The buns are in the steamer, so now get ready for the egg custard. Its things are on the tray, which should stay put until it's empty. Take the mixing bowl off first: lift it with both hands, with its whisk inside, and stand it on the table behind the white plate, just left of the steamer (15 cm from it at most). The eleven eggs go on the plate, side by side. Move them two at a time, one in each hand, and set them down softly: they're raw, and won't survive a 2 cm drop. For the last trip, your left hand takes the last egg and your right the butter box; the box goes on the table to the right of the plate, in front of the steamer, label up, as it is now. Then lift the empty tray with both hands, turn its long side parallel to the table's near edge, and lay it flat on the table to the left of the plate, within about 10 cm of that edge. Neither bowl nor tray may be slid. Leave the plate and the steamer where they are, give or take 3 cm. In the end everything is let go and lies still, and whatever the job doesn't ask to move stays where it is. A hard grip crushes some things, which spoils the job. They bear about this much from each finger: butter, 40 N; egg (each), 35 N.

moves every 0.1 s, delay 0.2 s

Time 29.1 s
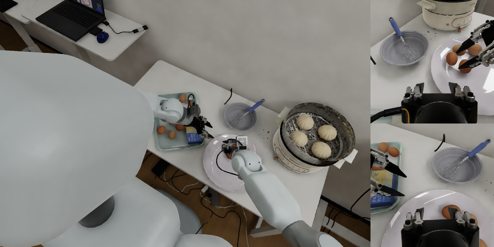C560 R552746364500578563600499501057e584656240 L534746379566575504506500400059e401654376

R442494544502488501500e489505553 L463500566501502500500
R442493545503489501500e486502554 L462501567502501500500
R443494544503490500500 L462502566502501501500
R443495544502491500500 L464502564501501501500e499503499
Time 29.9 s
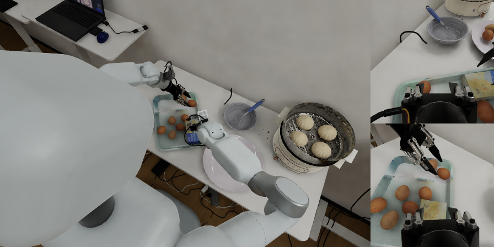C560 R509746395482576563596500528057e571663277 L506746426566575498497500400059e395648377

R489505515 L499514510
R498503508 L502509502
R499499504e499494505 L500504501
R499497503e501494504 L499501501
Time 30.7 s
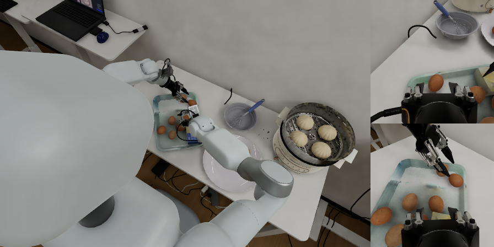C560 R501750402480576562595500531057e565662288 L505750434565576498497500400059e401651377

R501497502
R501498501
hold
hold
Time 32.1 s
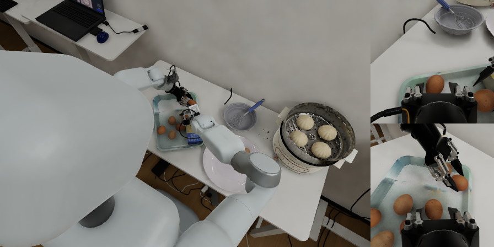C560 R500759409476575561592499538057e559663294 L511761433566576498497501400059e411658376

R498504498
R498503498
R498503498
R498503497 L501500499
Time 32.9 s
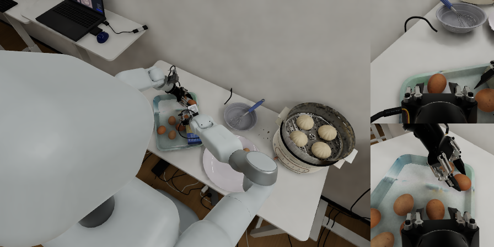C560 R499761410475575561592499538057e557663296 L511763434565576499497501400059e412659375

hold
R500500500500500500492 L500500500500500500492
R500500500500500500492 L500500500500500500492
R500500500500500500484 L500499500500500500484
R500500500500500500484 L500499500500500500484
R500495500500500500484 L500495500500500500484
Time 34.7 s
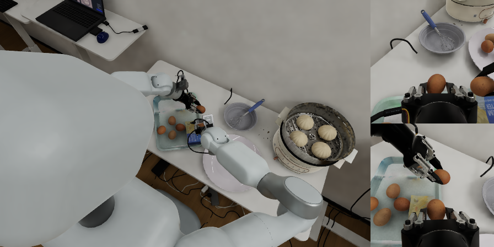C560 R522744386493575566599498513041e578655271 L524746409565576505505502400045e398654376

R551500448499521500490 L532497438500497499490
R550499449500520500490e508501445 L530498439499497499490
R549500448500518500490e505499444 L530497439499497499490
R549503449500516500490 L527502446500497499490e525514495
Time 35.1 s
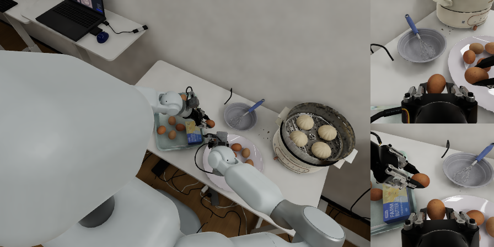C560 R542744366511575565599499484041e584654251 L535746387564576509512502401045e401661374

R547506450499514500490 L526507448499498499490e528511495
R539515461499511500490 L517517463
R530523471500508500490 L513524473500499500490
R516530483499504500490e495510489 L505530488
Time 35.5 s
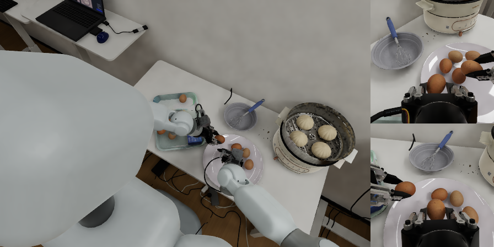C560 R559746348524575561593499464041e585653233 L546748366565575511516501401045e411668371

R508533489e494515497 L502529494e511504497
R501523497 L499521501e508498501
R499514500 L499513503
R499505502 L500505502
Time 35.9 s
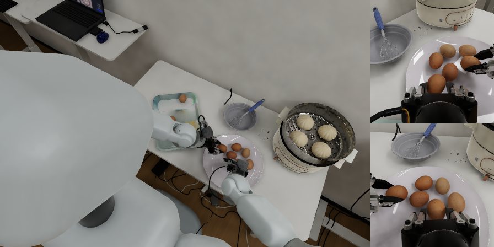C560 R565757342528576559591499459041e584655229 L548759360565575512518500402045e416672368

L500501502
hold
hold
hold
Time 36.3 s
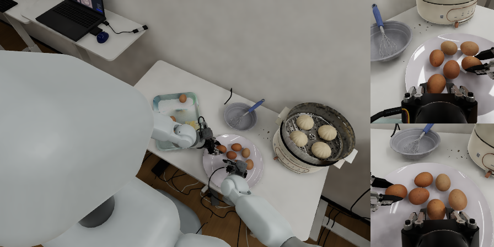C560 R565760342528576559591499459041e583657230 L548761360564576512518501402045e417672369

R500500500501500500518 L500500501500500500514
R500500500501500500518 L500500501500500500513
R499495496500500500514 L497495500500500500510
R498490493 L494490499
R494477488 L487477500e487484510
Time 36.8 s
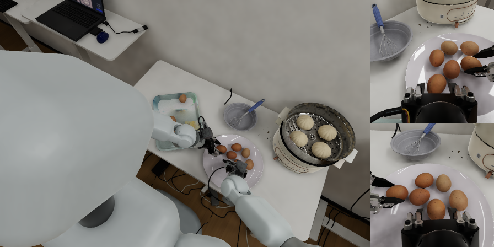C560 R565759342528575560591499459056e583656229 L548761360564576512518501402055e416671369

R491467485 L482467500e481478513
R479466494500499500500 L476467513501496499500
R469471502500498500500 L471472522500492500500
R451481518502495500500 L466482539500486500500
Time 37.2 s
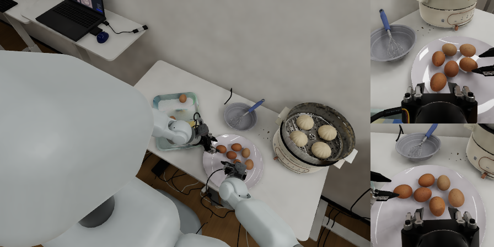C560 R561751337528576559591499459058e584653226 L542752362564576513519501402056e410666372

R439489528502492501500e491532530 L466488551500482499500
R429495534501489501500e486539538 L464496556500477500500
R428498535501489502500 L464499558500474500500
R427499536501489502500 L465499557500474499500
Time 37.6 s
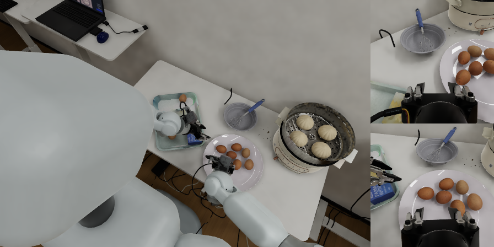C560 R543745343524575561594497466058e582659233 L528746380559576528541501409056e398663372

R429498536501489501500 L463500560500472500500
R428498536501488501500 L463500560500473500500
R429498536501489501500e467532545 L464500560500474499500e495513492
R431498536501490501500e462531544 L462501561500476500500e495512492
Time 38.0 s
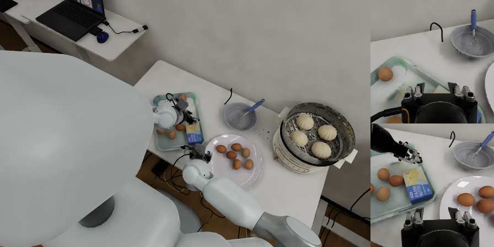C560 R517745356514576564598498480058e575672251 L513746404544576548573501431056e392665370

R430499535501492502500 L463503559499479500500
R442502531501494501500 L472505551500485500500
R452505528500496501500 L478508544500490500500
R473509519 L490510527500495500500
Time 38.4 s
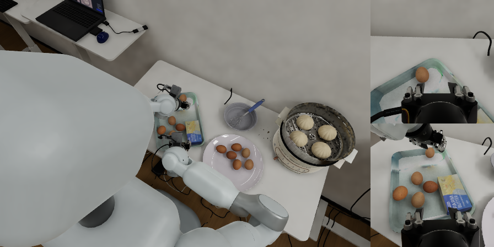C560 R491745369506575565600499493058e562682268 L498747428527576560590501457056e391668368

R487509513 L497509516e505508497
R497506506 L502506505e503507497
R499502502 L500504501
hold
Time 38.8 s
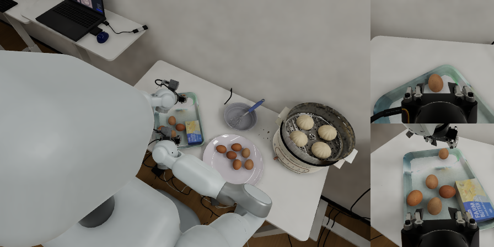C560 R482749376504576565600499495058e554685276 L495750438523575562593502463056e393669368

hold
hold
R500506504 L502505503
R500512508 L503511507
R500522513 L503522512
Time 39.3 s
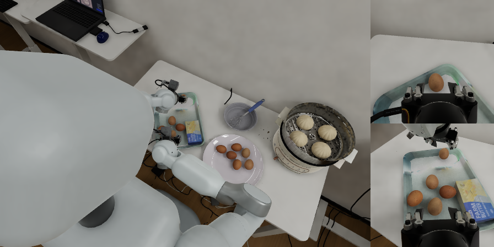C560 R482749377503576565600499496058e554685277 L495751438523575561593501463056e394670368

R499530516 L504531515
R500525512 L501526512
R500516507 L498517509
R499507504 L498508506
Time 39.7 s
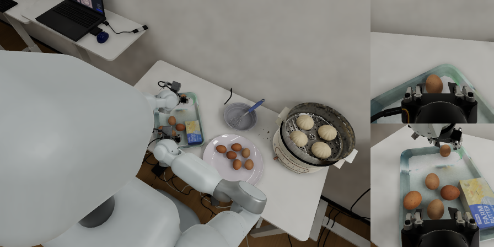C560 R482758382503575566600499496058e551686279 L498759442524575561593501462056e399672367

R499503501 L499503501
hold
hold
hold
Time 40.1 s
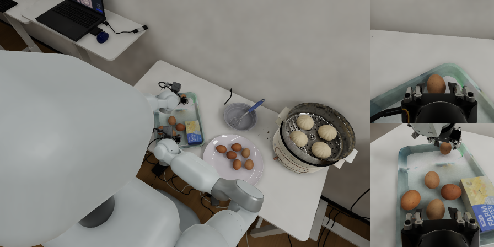C560 R482761384504576565600499495058e549687280 L497762444523575561593501463056e401673367

hold
R500500500501500500492 L500501500500500500492
R500500500501500500492 L500501500500500500492
R500501499500499500484 L500500500500500500484
R501500499500500500484 L500500500500500500484
R502494500500500499484 L500494500500500500484
R500488500500500500484 L500488500500500500484
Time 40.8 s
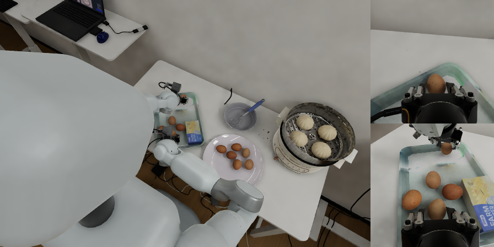C560 R482761384503575566600500496045e549687280 L497762444523575561593501463044e401673367

R501475501500500500492 L502474498500501499492
R505465501501500500492 L504462497500501499492
R514464497502500500492 L513462485500503499492
R524469490 L520468473500505499490
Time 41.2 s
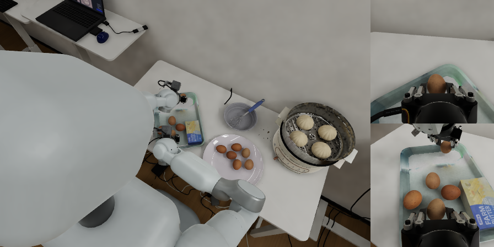C560 R482756382503576565600499496043e551685279 L497757443523576561593502463042e399672368

R540480481500502500490 L528481455500509499490e496507495
R551487475e540478467 L533489446500512499490e498512492
R560495469500503499490e542476458 L536498437499516499490
R564498467501504499490 L536498437500518499490
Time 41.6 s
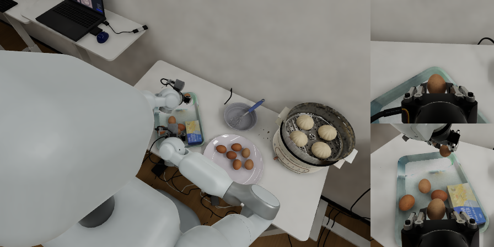C560 R491745377503576565600500496043e561681273 L504746431528575559589502454042e396670368

R564500466500504499490 L534499438500519499490
R564501464499504499490 L535500436499520500490
R563500465500504499490 L535499437499520500490
R564500465500505499490 L536498438500520499490
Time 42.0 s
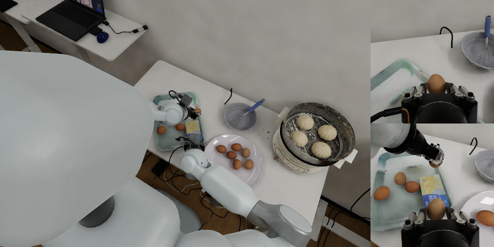C560 R513744364505575565600500492043e575671255 L518746405543575550575501433042e397673367

R564501463500505499490 L534498439500520500490
R563501463500504499490 L533499438500520500490
R564501462499504498490e506470446 L534497439500519499490
R564501463499504498490e501471448 L534498439500518500490
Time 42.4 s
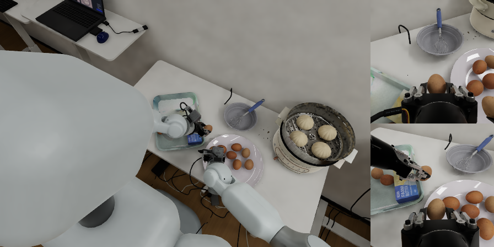C560 R536744351508575566599501487043e582659235 L532746380555576535552501415042e403674367

R561503464499504499490 L534499440500516500490
R561505464500504499490 L533501442500514500490e536497501
R551513472500503499490 L525512454500510500490e533497500
R541522477499503498490 L520520466501508500490
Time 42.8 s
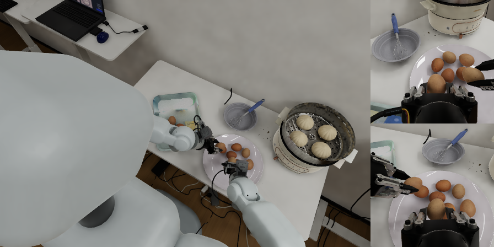C560 R558745338510575565599501484043e584649217 L546746354562576520530501405042e414676366

R522530485 L510530482501504501490
R510533491 L505534491
R501526497 L500528499
R498517500 L499517500e504499500
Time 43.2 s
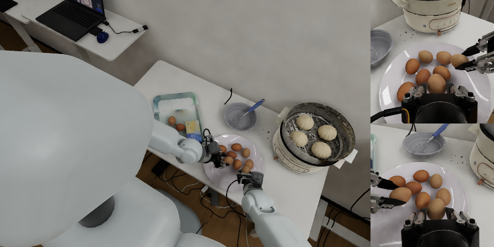C560 R572753330514575565598499481043e583645212 L553755341564575515521501402042e424676365

R498507501 L500506501e503496503
R498502500
hold
hold
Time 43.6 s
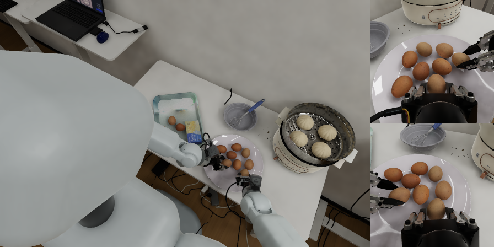C560 R572759330514575564598499481043e583648214 L553761341564576515521501402042e425678364

R499500501500500500517 L501499501500501500518
R499500501500500500517 L501499500500501500518
R499494498500500500513 L498496501500500500514
R499489494 L495493500
